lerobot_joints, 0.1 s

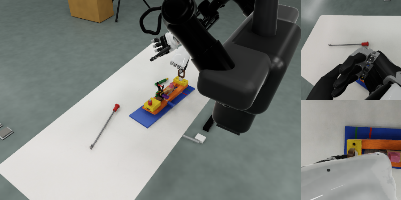R joints 102 -23 -66 79 -100 -38 26, 359 -202 111, -16 -15 -97, 6 99 -16, 6, tips -36 131 217, -31 155 203, -40 120 158, -60 125 150, -80 130 142. L joints -130 8 21 -104 100 -46 6, 398 47 300, 43 55 -71, 40 -83 -39, 34, tips 36 120 223, 31 170 207, 41 123 159, 61 128 151, 82 134 144. Camera -118 796 841, 43 -62 -65, -82 -57 0
{"right_j1.pos": 102.3, "right_j2.pos": -23.1, "right_j3.pos": -66.0, "right_j4.pos": 79.5, "right_j5.pos": -99.8, "right_j6.pos": -37.7, "right_j7.pos": 26.0, "right_grip.pos": 7, "right_thumb_x.pos": -36.3, "right_thumb_y.pos": 131.4, "right_thumb_z.pos": 217.3, "right_index_x.pos": -31.5, "right_index_y.pos": 155.1, "right_index_z.pos": 203.5, "right_middle_x.pos": -39.5, "right_middle_y.pos": 119.9, "right_middle_z.pos": 158.5, "right_ring_x.pos": -60.1, "right_ring_y.pos": 124.9, "right_ring_z.pos": 150.1, "right_little_x.pos": -80.2, "right_little_y.pos": 130.0, "right_little_z.pos": 142.2, "left_j1.pos": -130.3, "left_j2.pos": 7.8, "left_j3.pos": 20.8, "left_j4.pos": -103.8, "left_j5.pos": 100.0, "left_j6.pos": -45.9, "left_j7.pos": 6.2, "left_grip.pos": 37, "left_thumb_x.pos": 36.2, "left_thumb_y.pos": 119.9, "left_thumb_z.pos": 223.5, "left_index_x.pos": 31.0, "left_index_y.pos": 170.4, "left_index_z.pos": 207.3, "left_middle_x.pos": 40.9, "left_middle_y.pos": 122.6, "left_middle_z.pos": 159.0, "left_ring_x.pos": 61.3, "left_ring_y.pos": 127.7, "left_ring_z.pos": 150.9, "left_little_x.pos": 81.7, "left_little_y.pos": 134.4, "left_little_z.pos": 144.4}

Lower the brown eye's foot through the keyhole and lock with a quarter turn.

{"right_j1.pos": 102.3, "right_j2.pos": -23.1, "right_j3.pos": -66.0, "right_j4.pos": 79.5, "right_j5.pos": -99.8, "right_j6.pos": -37.7, "right_j7.pos": 26.0, "right_grip.pos": 29, "right_thumb_x.pos": -36.3, "right_thumb_y.pos": 126.2, "right_thumb_z.pos": 219.5, "right_index_x.pos": -30.9, "right_index_y.pos": 161.8, "right_index_z.pos": 204.4, "right_middle_x.pos": -39.5, "right_middle_y.pos": 119.9, "right_middle_z.pos": 158.5, "right_ring_x.pos": -60.1, "right_ring_y.pos": 124.9, "right_ring_z.pos": 150.0, "right_little_x.pos": -80.1, "right_little_y.pos": 130.0, "right_little_z.pos": 142.1, "left_j1.pos": -130.3, "left_j2.pos": 7.8, "left_j3.pos": 20.8, "left_j4.pos": -103.8, "left_j5.pos": 100.0, "left_j6.pos": -45.9, "left_j7.pos": 6.2, "left_grip.pos": 43, "left_thumb_x.pos": 36.2, "left_thumb_y.pos": 120.6, "left_thumb_z.pos": 223.3, "left_index_x.pos": 31.1, "left_index_y.pos": 170.1, "left_index_z.pos": 207.3, "left_middle_x.pos": 40.9, "left_middle_y.pos": 122.6, "left_middle_z.pos": 159.0, "left_ring_x.pos": 61.3, "left_ring_y.pos": 127.7, "left_ring_z.pos": 150.9, "left_little_x.pos": 81.7, "left_little_y.pos": 134.4, "left_little_z.pos": 144.4}
